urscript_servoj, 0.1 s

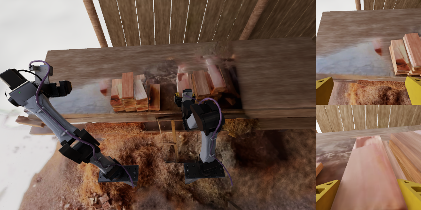R joints 14 116 32 74 16 3, 447 -166 85, 98 -4 -17, -5 -100 0, 69. L joints 48 98 117 -70 34 35, 339 463 361, 76 0 -65, 0 -100 0, 93. Camera -129 11 959, 50 -1 -87, -4 -100 -1
servoj([0.2451, 2.0327, 0.5567, 1.2968, 0.2861, 0.0542]) # right
rq_move(65) # right
servoj([0.8349, 1.7048, 2.0347, -1.2211, 0.5956, 0.6103]) # left
rq_move(0) # left

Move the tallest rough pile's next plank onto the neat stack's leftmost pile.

servoj([0.2528, 1.8768, 0.5656, 1.1312, 0.2938, 0.0556]) # right
rq_move(105) # right
